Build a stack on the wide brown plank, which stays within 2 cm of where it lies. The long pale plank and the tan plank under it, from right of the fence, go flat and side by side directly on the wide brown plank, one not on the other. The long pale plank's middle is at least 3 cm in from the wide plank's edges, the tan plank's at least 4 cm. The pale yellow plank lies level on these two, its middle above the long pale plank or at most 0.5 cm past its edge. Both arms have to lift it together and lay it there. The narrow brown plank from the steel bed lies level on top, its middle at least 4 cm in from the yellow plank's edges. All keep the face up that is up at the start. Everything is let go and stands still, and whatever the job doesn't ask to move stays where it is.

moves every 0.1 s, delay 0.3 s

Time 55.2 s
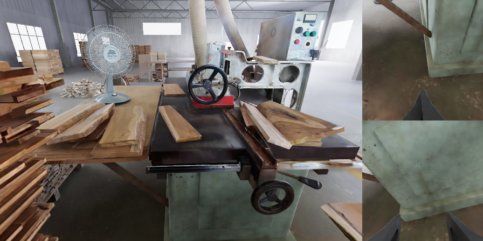C521 R568655345491519598589545499052e557652185 L464657341501539592600505497000e458652184 E500522

R501462493511503514500 L501461494507500499500
R496460494512504516500e500498493 L502462494506500498500
R494460494512503517500e507499493 L503462494507500497500
R497478495507501508500 L501476496504500498500
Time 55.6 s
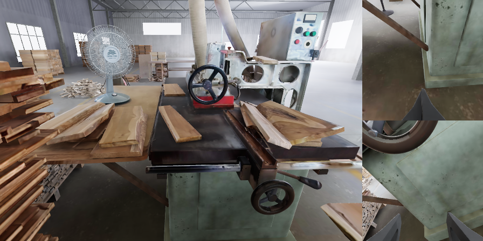C521 R569642343493503600580560504052e556651182 L466644339503531595600503496000e458652181 E500522

R504493497 L500493497e497500498
Le496500499
R499502499 L499502499
R499502499 L498502499
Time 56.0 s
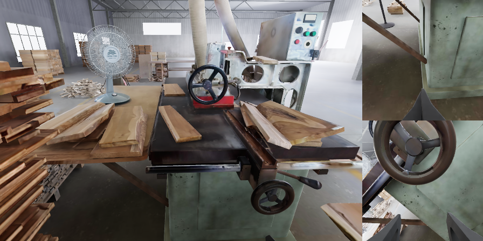C521 R567630342496490599570571510052e556651180 L467633338503525597600500496000e458651181 E500522

R499502499 L498502499
hold
hold
hold
hold
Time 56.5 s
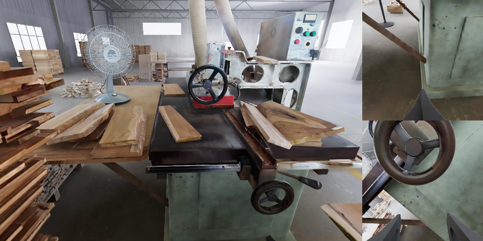C521 R567631341496491599570571510052e556650180 L467634337504525597600500496000e457650180 E500522

R500493500e501493500 L500493500e498493500
R500486500e501486500 L500486500e498486500
R499480500e500480500 L499480500e499480500
R499478500e500478500 L499477501e500478500
R499477500e500478500 L500477500e500478500
R499477500e500478500 L500477500e500478500
R499477500e500477500 L500477500e500477500
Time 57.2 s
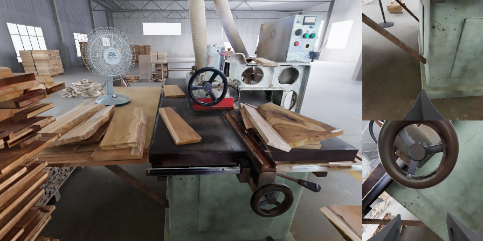C522 R569632340496491599570571509052e558652179 L469635336504525597600500496000e459652179 E500522

R499477500e500477500 L499477501e500477500
R499477500e500477500 L499476501e500477500
R499477500e500477500 L500476500e500477500
R500477500e500478500 L500477500e500478500
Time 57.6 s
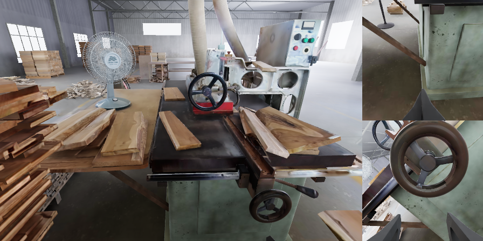C523 R571632341495491599570571510052e561652179 L470635335502525597600500497000e462653178 E500522

R500477500e500478500 L499477501e500478500
R500477500e500477500 L499477501e500477500
R500477500e500477500 L500477500e500477500
R500477500e500477500 L500476500e500477500
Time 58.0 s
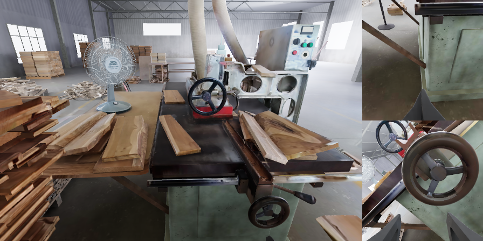C523 R571633340496491599570571509052e560653178 L471636335503525597600500496000e461653179 E500522

R500477500e500478500 L500476501e500478500
R500477500e500478500 L500477501e500478500
R500477500e500478500 L500477500e500477500
R500477500e500477500 L499476500e500477500
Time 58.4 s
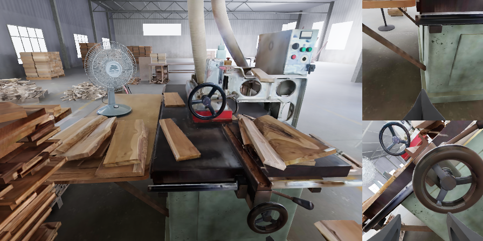C522 R567630342495491599570571510052e558650181 L467633337503525597600500497000e459651180 E500522

R500477500e500477500 L499476501e500477500
R500477500e500477500 L500476501e500477500
R500477500e500478500 L500476500e500478500
R500478500e500478500 L499477500e500478500
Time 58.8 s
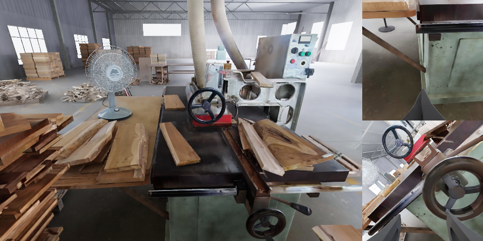C523 R568635342496491599570571509052e557655181 L468638338503525597600500496000e458655181 E500522

R500478500e500478500 L499477501e500478500
R500477500e500477500 L500477501e500477500
R500477500e500477500 L500476501e500477500
R500477500e500477500 L500476501e500477500
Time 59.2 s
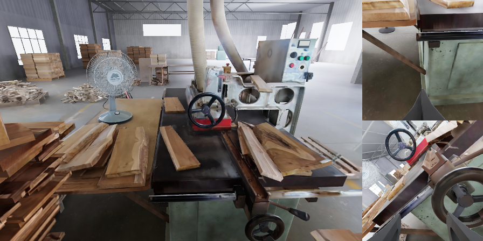C522 R572636341495491599570571510052e562656179 L472639336503525597600500497000e463657179 E500522

R500477500e500478500 L499476500e500477500
R500477500e500478500 L499476500e500478500
R500477500e500478500 L500476501e500478500
R500477500e500477500 L500477501e500477500
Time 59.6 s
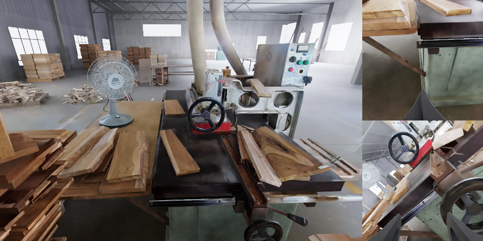C522 R570630343494491599570571511052e562650181 L470633336501525597600500499000e463651179 E500522

R500477500e499477500 L500477501e500477500
R500477500e500477500 L500476500e500477500
R500478500e500478500 L499476500e500478500
R500478500e500478500 L499476501e500478500
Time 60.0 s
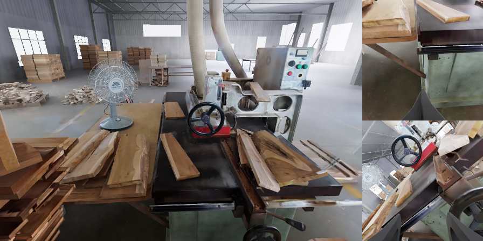C522 R568632341496491600570571509052e556652179 L467635337504525597600500496000e456652180 E500522

R500478500e500478500 L500477501e500477500
R500477500e500477500 L500477501e500477500
R500477500e500477500 L499476500e500477500
R500477500e500478500 L500476500e500477500
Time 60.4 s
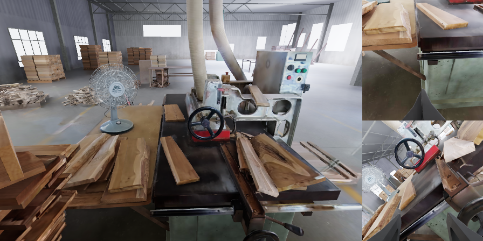C522 R570630342494491599570571511052e562650180 L470634335501525597600500499000e463651178 E500522

R500477500e500478500 L500477501e500478500
R500477500e500478500 L499477501e500478500
R500478500e500477500 L500476500e500477500
R500478500e500477500 L500476500e500477500
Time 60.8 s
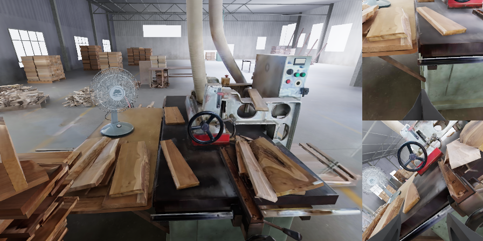C522 R573631343495491599570571510052e563651182 L473634338503525597600500497000e464651181 E500522

R500477500e500477500 L500476501e500477500
R500477500e500477500 L499477501e500477500
R500477500e500478500 L499476501e500477500
R500477500e500478500 L500476500e500478500
